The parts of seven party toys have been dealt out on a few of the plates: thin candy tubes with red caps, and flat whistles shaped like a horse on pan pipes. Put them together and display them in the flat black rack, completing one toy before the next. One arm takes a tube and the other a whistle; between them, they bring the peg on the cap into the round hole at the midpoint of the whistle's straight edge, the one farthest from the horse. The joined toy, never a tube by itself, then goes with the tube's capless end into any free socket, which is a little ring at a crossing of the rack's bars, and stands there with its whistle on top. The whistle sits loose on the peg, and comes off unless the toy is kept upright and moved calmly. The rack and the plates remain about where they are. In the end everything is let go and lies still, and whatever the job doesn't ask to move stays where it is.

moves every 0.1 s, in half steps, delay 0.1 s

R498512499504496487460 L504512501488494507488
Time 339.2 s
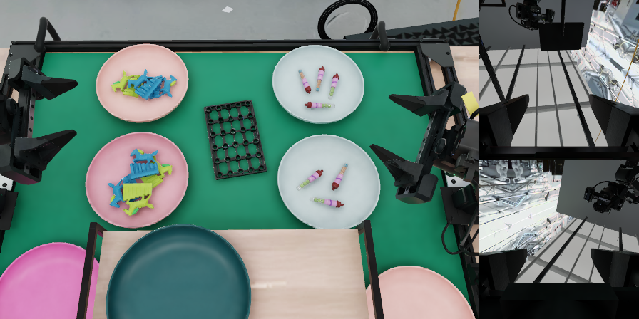C567 R554628320408482535462518409080 L445622322596478515485502599080

R496522499508492473460 L506522502477488514488
R495528496510488466460 L507530506471484520492
R495528494510488466476 L507526506471482519500
R496530499508490465489 L507526504471484519500
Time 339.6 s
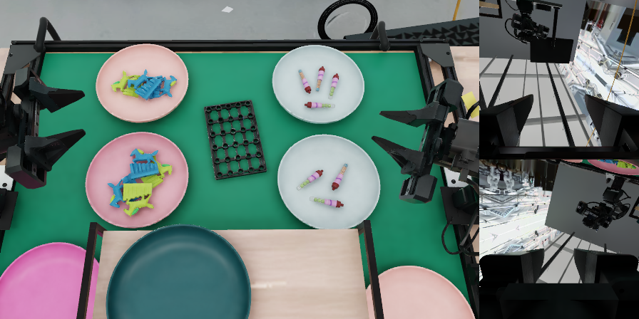C567 R554633319404500528473530409028 L446627323596493526475516595068

R496530499508490465500 L507528504470484518500
R496530499511488464500 L507530504470484518500
R495528494510488466500 L507528504471484519500
R497528497510490466500 L507528504471484519500
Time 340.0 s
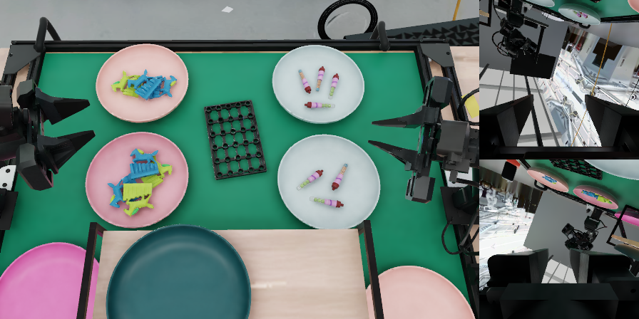C567 R553639319405522522489542410025 L447633323592511537462531587068

R497530497508490465500 L508528502471484519500
R498532499508490465500 L508528502471484519500
R497530497508488465500 L507528504471484519500
R496528499510490466500 L508528502471484519500
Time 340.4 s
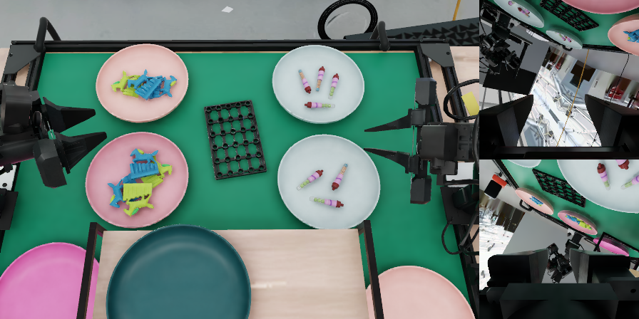C567 R553645318412543518506547412025 L449638324585531542448541575068

R496528499510490466500 L508530502471484519500
R499530498508488465500 L508528502471484519500
R498530499508490465500 L508528502470484518500
R498530499508490465500 L508526500470484518500
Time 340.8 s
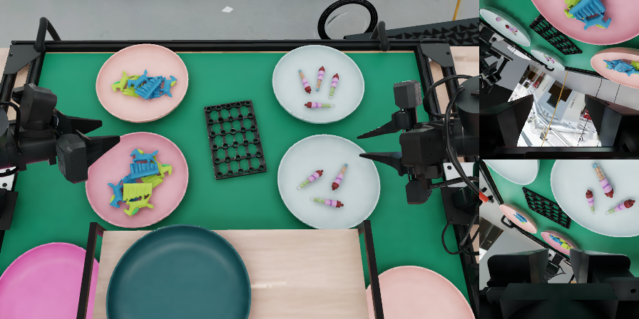C567 R553651318423562514524549416025 L450645324574552542434546559068

R499528498510488466500 L506528500471484519500
R501530498510488466500 L506526500472484517500
R499528498510490466500 L506530500471486519500
R498528499510490466500 L506530502471486519500
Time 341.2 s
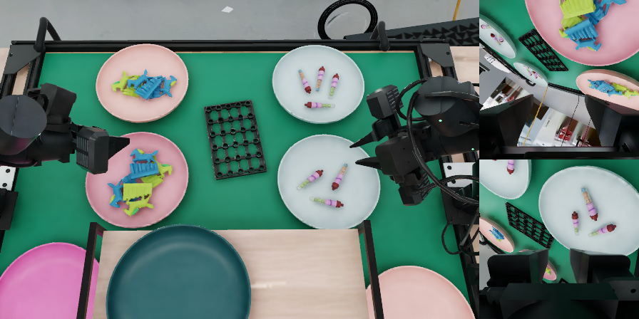C567 R553658318441579514543546422025 L451651324562569537422547541068

R500528500508490465500 L506528500471486519500
R500528500508490465500 L506528500471484519500
R500528500508490465500 L508526500471484519500
R500528500510490466500 L508526500471484519500
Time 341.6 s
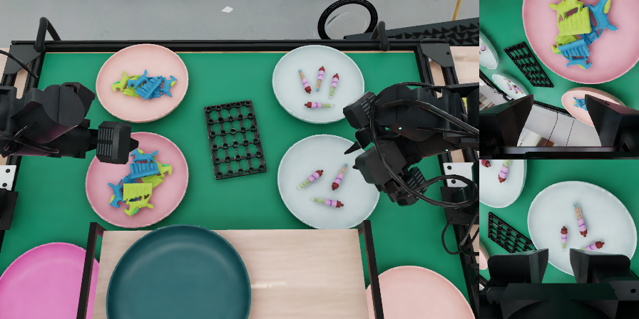C567 R553663318460591515558538428025 L452657324548583528412542523068

R500528500511490464500 L506526500471484519500
R501516498506494479500 L502518499482490511500
R500514500506494481500 L504514499484492510500
R500518500505492476500 L504518499481490513500
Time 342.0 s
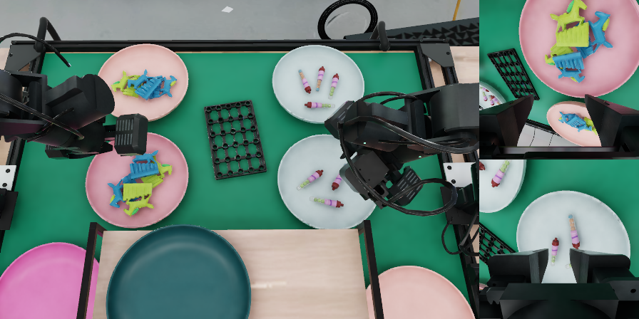C567 R553667318476595518568530433025 L453661323537591519407535511068

R501518498504494478500 L504516499482492511500
R500516500506494481500 L503516497483492509500
R500516500506494479500 L502516499484490510500
R500516500504494478500 L502516499484490512500
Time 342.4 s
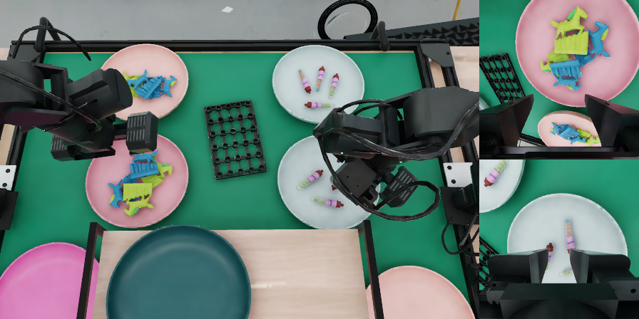C567 R553670318490597521575521438025 L454664323528595509404529500068

R500510500505496485500 L504512501488494507500
R500510500504496487500 L504510501489494507500
R502512501505496485500 L502512499488494507500
R500512500503494484500 L502510499488494507500
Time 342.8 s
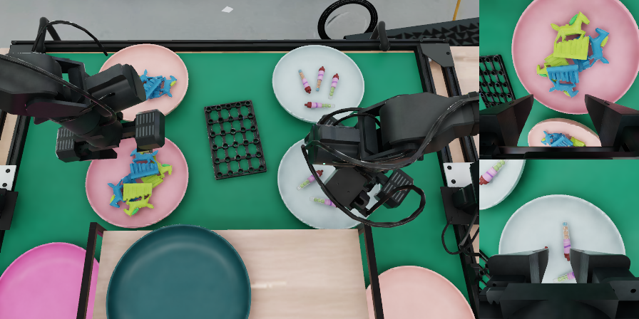C567 R553672318500597524579515440025 L454667323522597503403523493068

R500510500504496487500 L500510500489494507500
R500508500503496489500 L502508499489494507500
R502506501502498492500 L502506501494496505500
R500506500502498492500 L502506499494498505500
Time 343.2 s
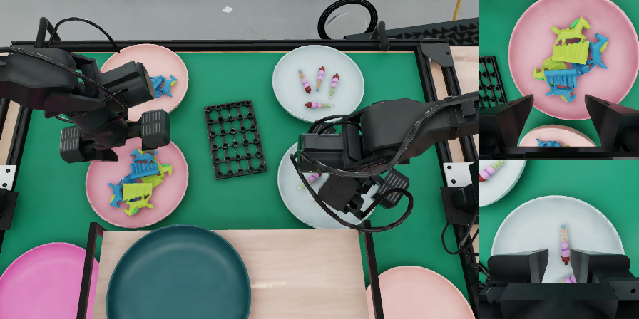C567 R553674318506596526582510443025 L455669323518598496402518488068

R500506500503498490500 L501508498493496504500
R502508499503496489500 L501508498490496505500
R500508500503496489500 L502508499490494505500
R500508500503496489500 L502508501492494506500
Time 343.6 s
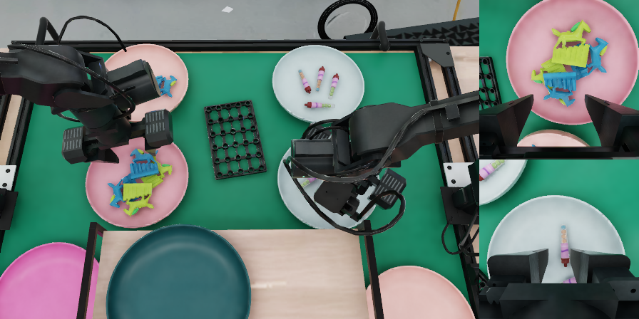C567 R553675318512595528583506445025 L455670322515599491402513484068

R500508500502496488500 L502508499492496506500
R500508500503498490500 L501506498492496506500
R500508500503498490500 L500508500492496506500
R502508501503498490500 L501508498490496505500
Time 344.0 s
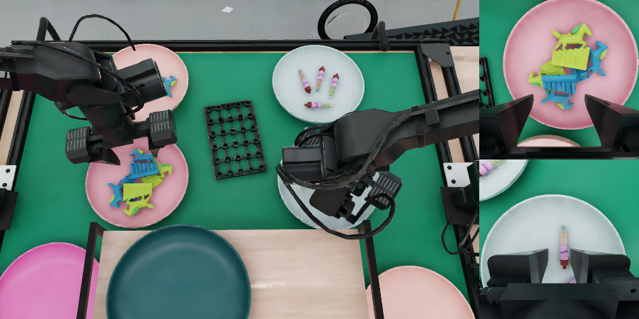C567 R552677318518594530585501447025 L455672322511599487402508481068

R502506501502498492500 L502506499493496502500
hold
hold
hold
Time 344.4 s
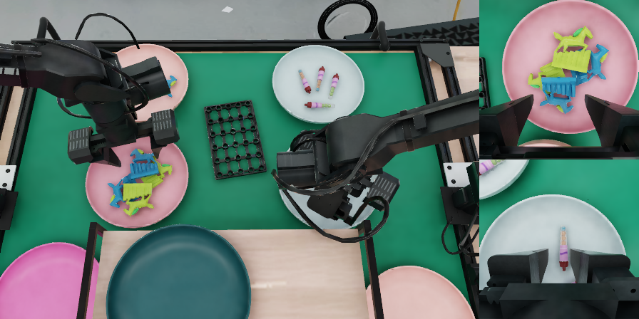C567 R552677318521593531585499447025 L455672322511598484403507478068

hold
R501504496 L500508500
R500506492 L502514499
R503508490 L501516498
R502510492498500499500 L502514499
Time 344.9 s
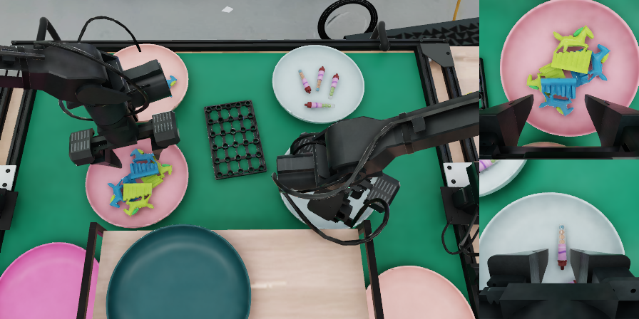C567 R553678317521593531585498448025 L455674322511598484403507478068

R502508492 L501514498501502502500
R502508494 L502512499
R502506494 L501510498
R501508496 L501510498
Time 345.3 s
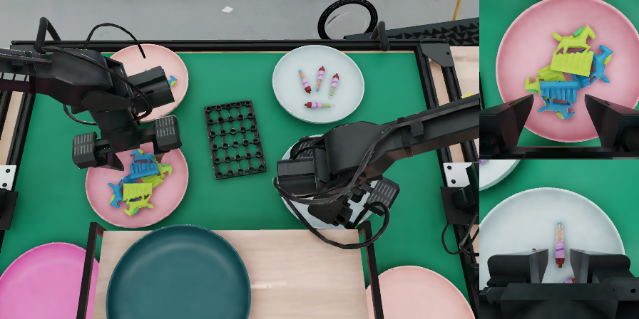C567 R553680316521593531585498448025 L456677321510598484402506480068

R502510499 L501510498
R504510501 L501510498
R503510503 L501510498
R503510503 L500508500
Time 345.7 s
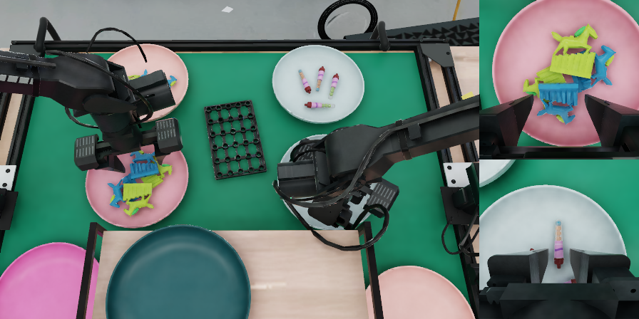C567 R553681316521593531585498448025 L456679321510598484402506479068

R502508501 L500506500
R502508501 L501506498
R502508501 L502508499
R503510503 L502510501
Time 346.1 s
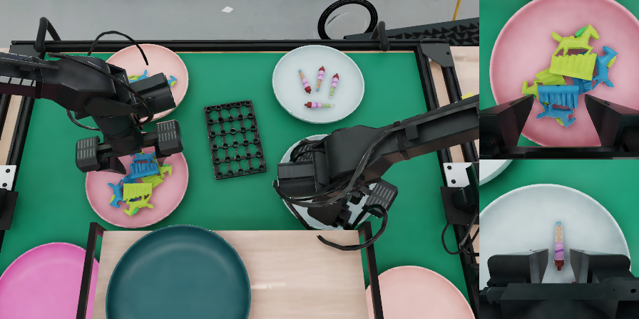C567 R553683316521593531585498448025 L456680321510598484402506479068

R503510503 L501510498
R504510501 L499510498
R502506501 L500506500
R502504501
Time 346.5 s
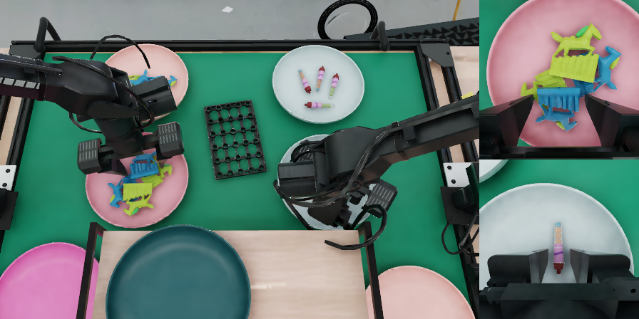C567 R553684317520593531585498448025 L456681320510598484402506479068

hold
hold
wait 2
R502500501500498500475 L500502500500500500460
R502500501500498500475 L501502498500500500460
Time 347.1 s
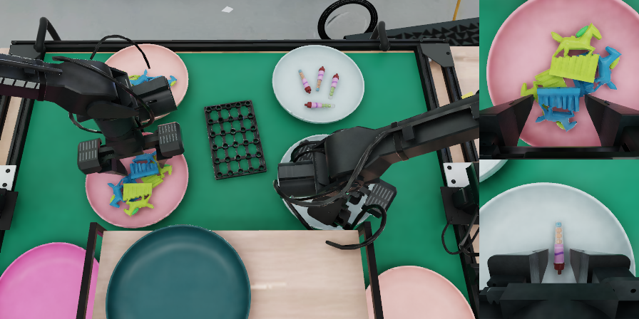C567 R554684317521593531585498448014 L456681320510598484402506479055

R500500500500500500487 L500502500500500500460
R500500500500500500492 L498502499500500500460
R500500500500500500492 L498502499500500500460
R498500499500500500492 L498502499500500500460
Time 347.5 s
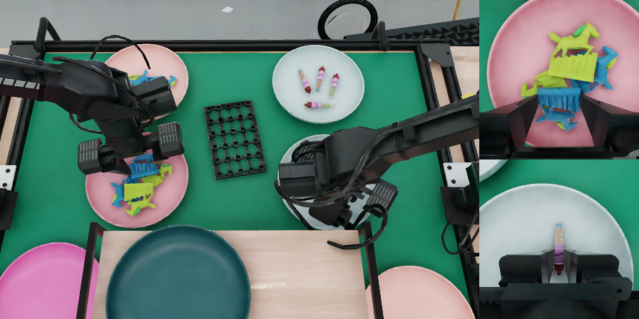C567 R554684317521593531586498448010 L456681320510598484402507479054

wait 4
R499488502499502504492 L499492502501502498490
R498476501496502505492 L500482506503504497490
R495470503496502507492 L502472509506506495490
R497472503496502505492 L504472507506506495490
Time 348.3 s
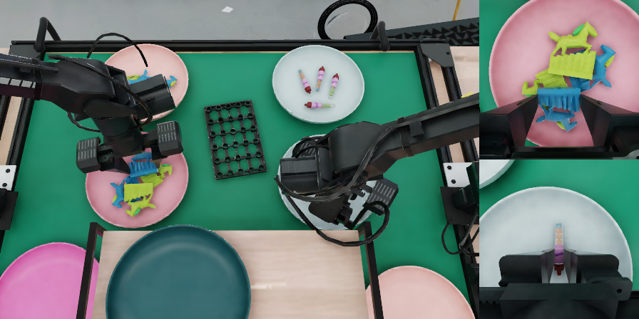C567 R553681317518594529585500447010 L456679321511598486402509481054

R489476507495506509492 L507476512509508492490
R484480512492508512492 L511480518514512489490
R481484513492508514492 L513484521514514489490
R479484515492506514492 L513486521514514489490
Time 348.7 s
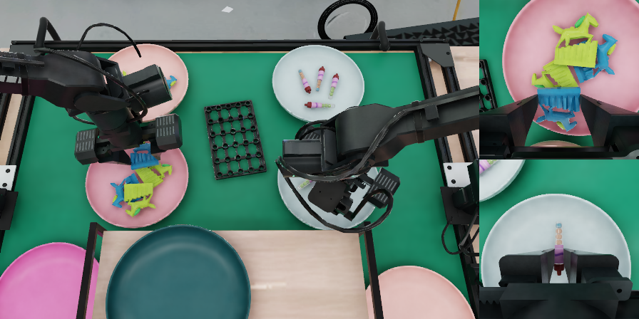C567 R551677319513596524582503443010 L458675324516598492402515490054

R478486516491508516492 L515486521514514489490
R478486516492508514492 L514486523514512489490
R479488515490508514492 L515486521514512489490
R476488516491508516492 L516486522514514489490
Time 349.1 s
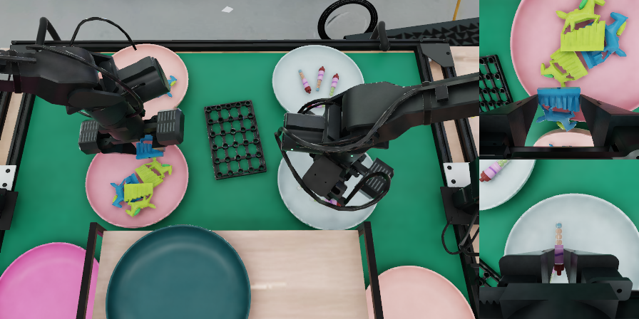C567 R547674322505598518579507438010 L461673329523597499403523500054

R478490516491508516492 L516488522514514489490
R478490516492508514492 L516488524514514489490
R476488518491508516492 L516488522514514488490
R476490516491508516492 L516488522514512489490
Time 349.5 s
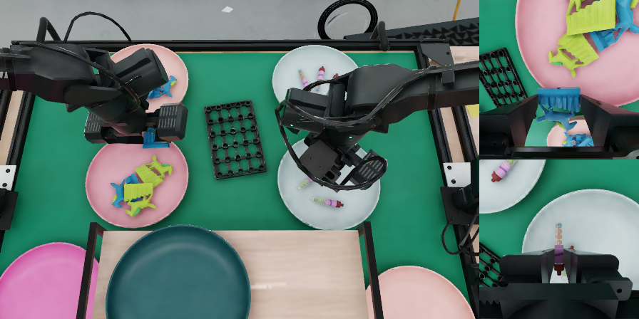C567 R542673325495599511574511433010 L464671333530595505405529512054

R476492516491508516492 L517488520514512489490
R478490518489508515492 L518486522514514488490
R476490518491508516492 L517488520514516488490
R476490516492508514492 L516488522516514488490
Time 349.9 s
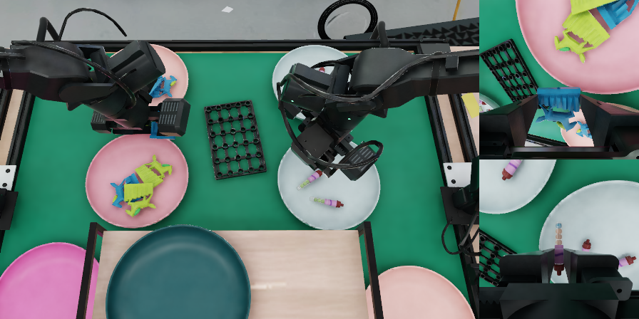C567 R538671329485599505568514428010 L467669338538592511409535523054

R476492516492508514492 L517488520516514488490
R478492518491508516492 L517488520514514489490
R476492518491508516492 L517488520514514489490
R476494518491508516492 L519486520516514488490
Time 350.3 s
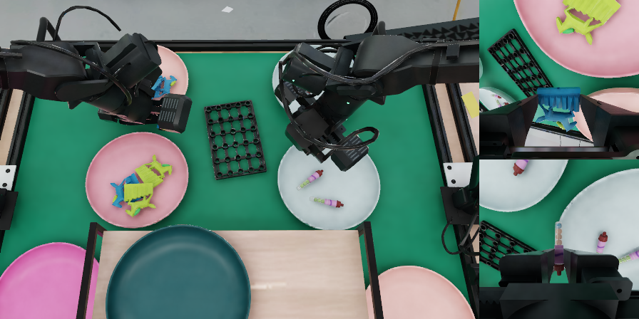C567 R533670332475597501562517424010 L471668342546587516415539535054

R478494516489508515492 L518490518516514488490
R476494516489508515492 L519488520516516488490
R478496518491508516492 L520488518514516488490
R476496518492508514492 L520488518514516488490
